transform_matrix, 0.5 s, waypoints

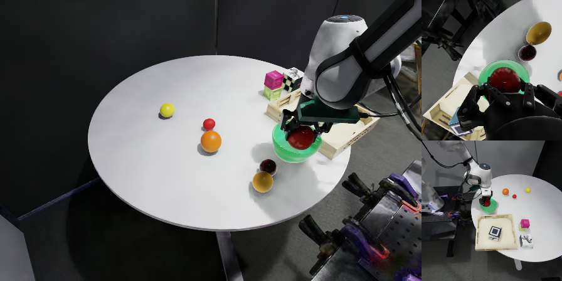R 454 -31 92, -2 1 -100, 68 73 -1, 74. Camera 215 512 603, 55 -45 -70, -62 -78 1
matrix: -0.730 0.684 -0.019 0.454 0.684 0.730 0.005 -0.031 0.017 -0.009 -1.000 0.092; gripper: 0.074

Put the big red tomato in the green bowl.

matrix: -0.730 0.684 -0.002 0.460 0.684 0.730 0.001 -0.032 0.002 -0.001 -1.000 0.054; gripper: 0.034
